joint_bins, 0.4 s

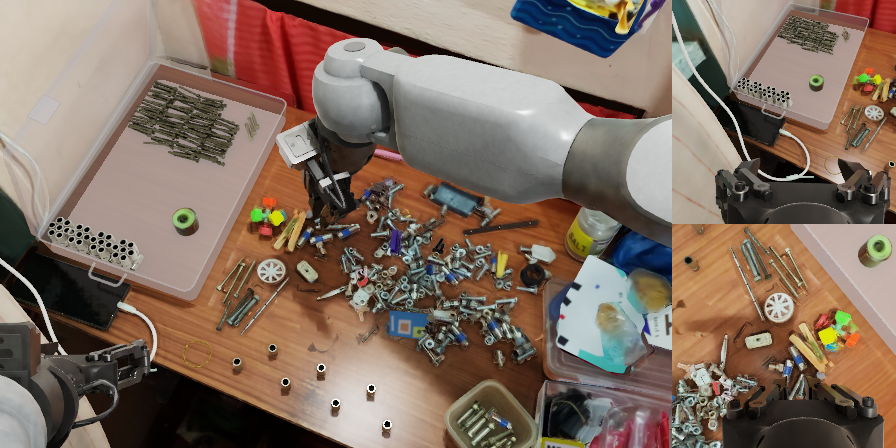R joints 45 73 -98 66 43 -16 -60, 606 -48 51, 6 13 -99, 94 34 11, 21. L joints 97 21 -72 -135 -147 30 -59, 420 225 194, 57 -6 -82, -14 -99 -3, 89. Camera 125 22 914, 48 -9 -87, -19 -98 0

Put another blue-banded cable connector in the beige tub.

134 136 106 116 135 137 110 56 128 128 128 128 128 128 128 255
